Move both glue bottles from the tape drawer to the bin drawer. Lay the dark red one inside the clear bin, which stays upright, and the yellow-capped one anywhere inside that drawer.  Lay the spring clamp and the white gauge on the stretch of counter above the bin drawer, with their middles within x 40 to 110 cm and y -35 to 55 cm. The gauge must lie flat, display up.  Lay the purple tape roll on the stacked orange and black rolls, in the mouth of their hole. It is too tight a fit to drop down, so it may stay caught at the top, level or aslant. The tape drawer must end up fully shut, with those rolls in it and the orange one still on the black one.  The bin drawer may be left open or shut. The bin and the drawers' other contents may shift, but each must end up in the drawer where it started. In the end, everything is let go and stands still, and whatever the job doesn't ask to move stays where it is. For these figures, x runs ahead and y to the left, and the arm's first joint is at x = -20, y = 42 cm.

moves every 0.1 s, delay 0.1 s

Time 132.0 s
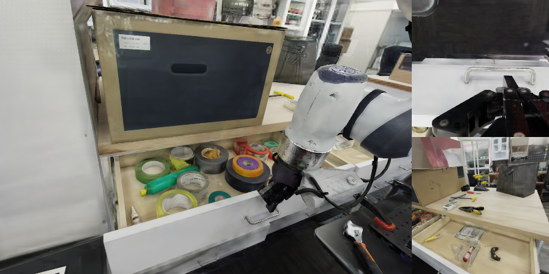C529 R552598338495599511409500459000e625445343

hold
R498500504
R497500508
R495501511
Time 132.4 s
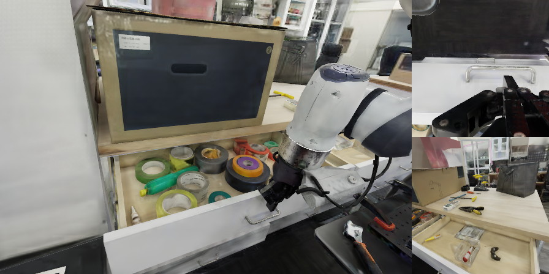C529 R552598339495599511409500459000e625444343

R493501514
R490501516
R488502517501499500500
R486503520502499501500
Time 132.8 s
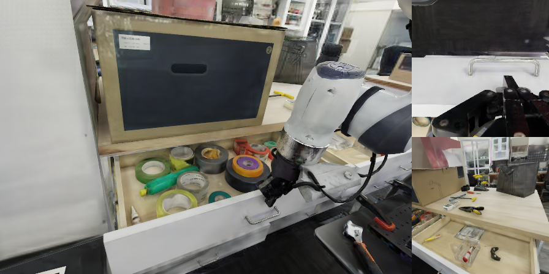C529 R551597342494599512409500459000e626444344

R484504525504499501500
R479504537506499503500
R474504547509500504500
R469505558511501505500
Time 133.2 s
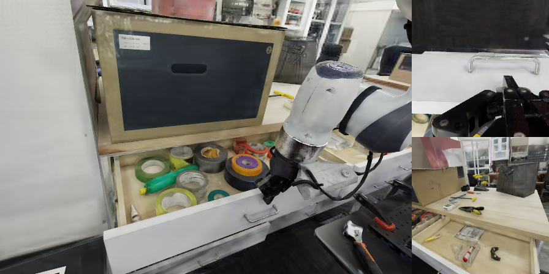C529 R550597345492599514410499457000e625445344

R465505565512502505500
R469505557510502504500
R468505558511502504500
R468506558511501504500
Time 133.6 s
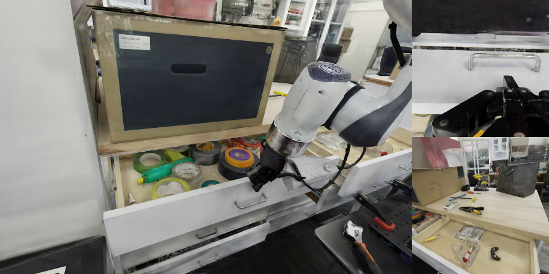C529 R544597358488597523409499458000e623447345

R473507546510501503500
R472509546510501503500
R472510547511501503500
R476511539509501502500
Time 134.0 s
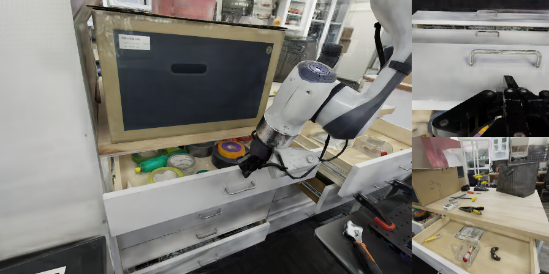C529 R539596370484594531409499458000e621449347

R474511543510501503500
R472512548511501503500
R474511542510501502500
R472512547510501502500
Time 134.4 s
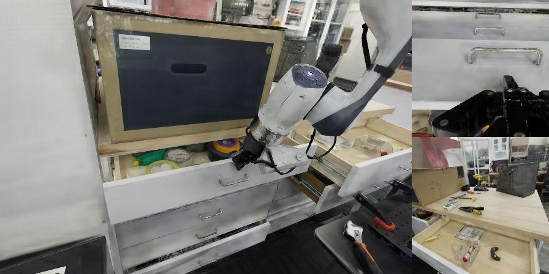C529 R535596379481591537409498458000e619451348

R470512552510501502500
R473511546509501502500
R473511546507501501500
R474511544506501500500
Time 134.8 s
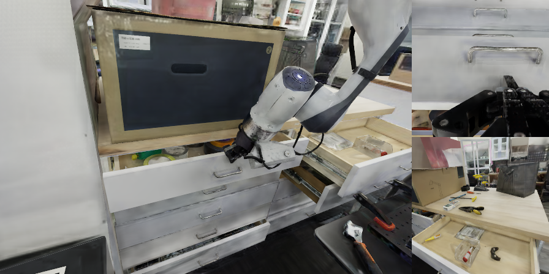C529 R531596388479588542409498458000e616454350

R478511535505500499500
R480511533504500498500
R483512531503500498500
R487513526502500498500
